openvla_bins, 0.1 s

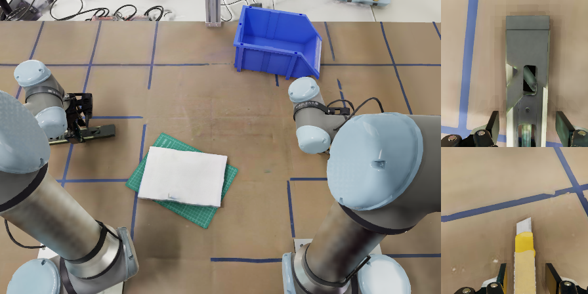R 362 -3 997, 48 48 73, -23 88 -43, 44. L -471 -49 1010, -1 43 90, 18 89 -42, 62. Camera 916, 1 -43 -90

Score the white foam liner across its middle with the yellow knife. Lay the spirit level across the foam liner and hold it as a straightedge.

128 128 128 128 128 128 127 128 128 129 128 128 128 182
